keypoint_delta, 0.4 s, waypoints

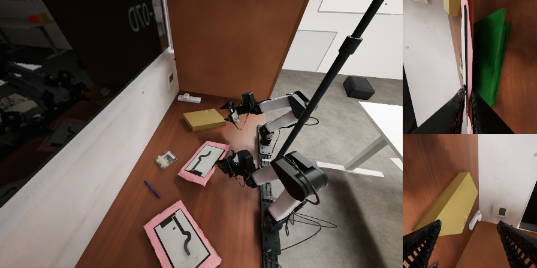R 152 688 836, -88 43 20, -40 -90 17, 89. L 90 741 478, -71 44 54, 35 90 -27, 8. Camera 835, 0 73 69, 100 0 0

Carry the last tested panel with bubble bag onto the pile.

R500500500502504499498496501 L496460504494484508501497502
